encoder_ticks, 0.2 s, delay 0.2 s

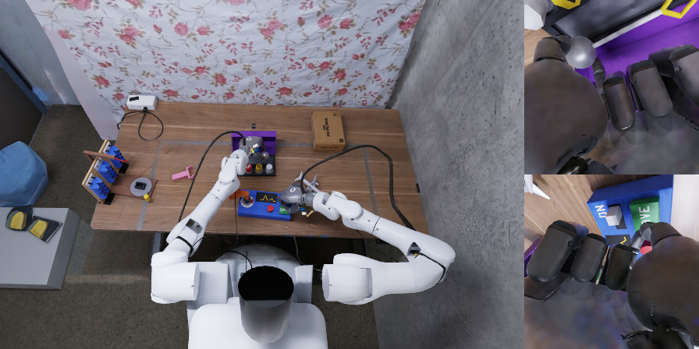R joints -36 -81 -52 -135 -30 -1 20, 381 -107 78, 0 -1 -100, -85 -52 0, 0, tips -48 -160 222, -50 -164 224, -21 -142 134, -1 -145 130, 17 -145 120. L joints 29 11 37 -80 52 22 -24, 656 -18 62, 1 -20 -98, 99 15 -3, 33, tips -77 146 216, -79 194 217, -35 150 115, -16 152 116, 7 158 113. Camera -142 16 1306, 49 -2 -87, 0 -100 2
1642,1131,1457,511,1706,2037,2276,0,-48,-160,222,-50,-164,224,-21,-142,134,-1,-145,130,17,-145,120,2379,2171,2474,1142,2642,2297,1770,33,-77,146,216,-79,194,217,-35,150,115,-16,152,116,7,158,113

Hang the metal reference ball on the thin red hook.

1642,1131,1457,511,1706,2037,2276,0,-49,-159,223,-50,-163,224,-21,-142,134,-1,-145,130,17,-146,120,2381,2218,2484,1071,2681,2312,1696,0,-77,146,216,-79,194,217,-35,150,115,-16,152,116,7,158,113
